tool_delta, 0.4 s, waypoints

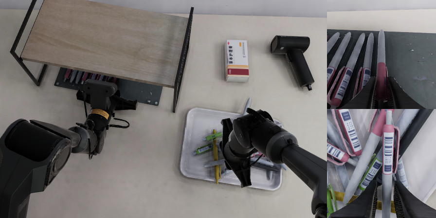R 167 840 196, -3 100 0, 23 1 -97, 19. L -138 858 420, 19 37 91, 98 -1 -20, 12. Camera 877, 0 93 37, 100 0 0

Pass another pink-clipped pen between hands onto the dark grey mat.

R500500501500500500481 L497501500500498501515
